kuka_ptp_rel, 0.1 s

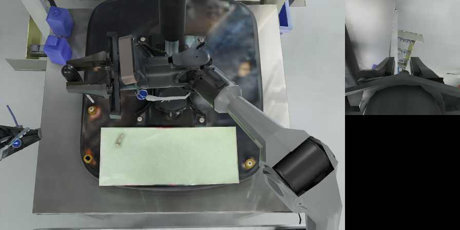R joints 39 117 -93 -73 -60 65, 310 176 261, -7 100 7, -100 -7 0, 25. L joints 8 59 -46 2 53 -2, 244 337 130, 48 10 -87, -18 98 1, 22. Camera 27 3 919, 30 0 -95, -2 -100 0

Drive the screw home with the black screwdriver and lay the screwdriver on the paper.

R: PTP_REL {A1 0.07, A2 0.11, A3 0.03, A4 0.12, A5 0.01, A6 -0.14}
R: GRIP(0.0)
L: GRIP(23.8)
